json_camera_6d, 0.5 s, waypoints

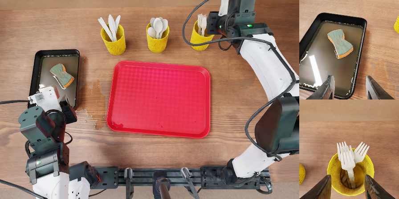R 227 -281 704, -8 -51 86, 100 -4 7, 37. L -292 1 655, -22 -62 75, 96 -25 7, 37. Camera 790, -1 -29 -96
{"right": {"position": [0.227, -0.281, 0.704], "rotation": [0.004, -0.862, -0.507, 0.997, -0.037, 0.070], "gripper": 0.037}, "left": {"position": [-0.292, 0.001, 0.655], "rotation": [-0.146, -0.742, -0.655, 0.965, -0.254, 0.072], "gripper": 0.037}}

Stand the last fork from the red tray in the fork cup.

{"right": {"position": [0.235, -0.225, 0.662], "rotation": [-0.026, -0.869, -0.494, 0.999, -0.045, 0.026], "gripper": 0.036}, "left": {"position": [-0.292, 0.001, 0.655], "rotation": [-0.147, -0.742, -0.655, 0.965, -0.254, 0.072], "gripper": 0.036}}
